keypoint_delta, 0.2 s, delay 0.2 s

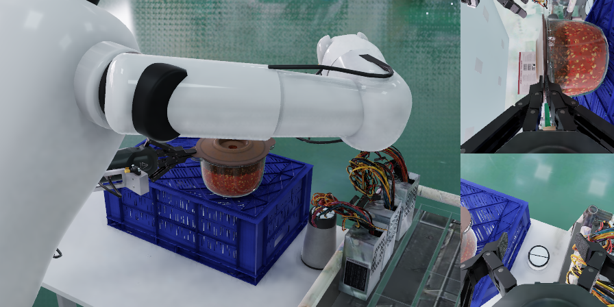R 237 623 1191, 11 72 68, 99 1 -17, 93. L -93 666 1199, 94 1 34, -1 100 0, 2. Camera 978, 0 49 87, 100 0 0

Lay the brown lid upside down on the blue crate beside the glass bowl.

R500500500496500501505500499 L500472499500491500500500500
